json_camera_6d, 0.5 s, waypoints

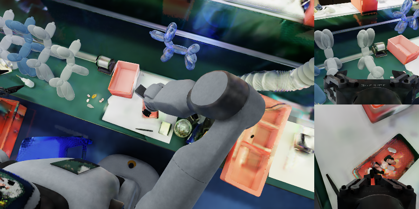R -42 39 984, -13 22 97, 63 -73 26, 9. L -576 -109 771, 52 -38 77, 76 62 -20, 102. Camera 966, 0 -33 -94
{"right": {"position": [-0.042, 0.039, 0.984], "rotation": [-0.765, -0.642, 0.045, 0.630, -0.733, 0.257], "gripper": 0.009}, "left": {"position": [-0.576, -0.109, 0.771], "rotation": [0.400, -0.684, -0.610, 0.757, 0.622, -0.201], "gripper": 0.102}}

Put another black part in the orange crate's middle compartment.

{"right": {"position": [-0.012, 0.026, 0.920], "rotation": [-0.823, -0.568, 0.021, 0.550, -0.787, 0.278], "gripper": 0.005}, "left": {"position": [-0.576, -0.109, 0.771], "rotation": [0.400, -0.684, -0.610, 0.757, 0.622, -0.201], "gripper": 0.102}}
